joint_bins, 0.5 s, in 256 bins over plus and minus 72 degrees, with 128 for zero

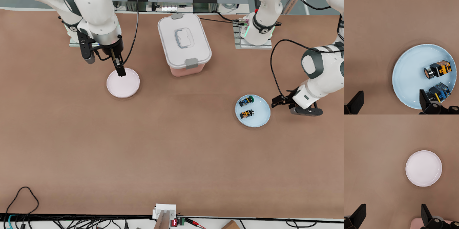R joints 19 -3 21 -111 0 109 110, 427 -180 356, 1 -1 -100, -95 -33 0, 89. L joints 16 9 -9 -136 -12 143 17, 496 554 118, -1 -14 -99, -2 -99 14, 89. Camera 869 26 1056, -33 0 -94, -1 100 0

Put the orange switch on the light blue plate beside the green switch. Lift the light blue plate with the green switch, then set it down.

128 128 128 128 128 128 128 255 128 128 128 128 128 129 128 254
